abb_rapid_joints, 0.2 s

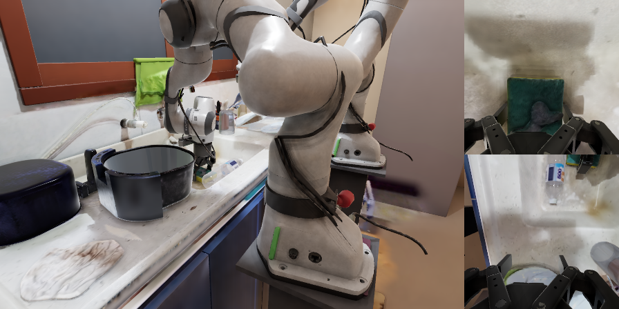R joints -7 -19 8 -158 -8 138 -84, 372 -321 162, 0 -14 -99, 100 0 -1, 81. L joints -18 54 -16 -103 41 156 -58, 520 -65 -108, 11 -1 -99, -13 -99 0, 88. Camera -123 747 384, 48 -80 -35, -86 -51 -1
T_ROB_R: MoveAbsJ [-6.6,-19.2,8.3,-158.4,-8.1,138.4,-83.6], vmax, fine, tool0;
T_ROB_R: g_MoveTo 80.6;
T_ROB_L: MoveAbsJ [-18.1,54.2,-16.3,-102.5,41.2,156.3,-58.0], vmax, fine, tool0;
T_ROB_L: g_MoveTo 88.4;

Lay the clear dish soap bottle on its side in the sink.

T_ROB_R: g_MoveTo 81.0;
T_ROB_L: MoveAbsJ [-17.6,53.4,-16.6,-102.7,41.1,155.9,-57.3], vmax, fine, tool0;
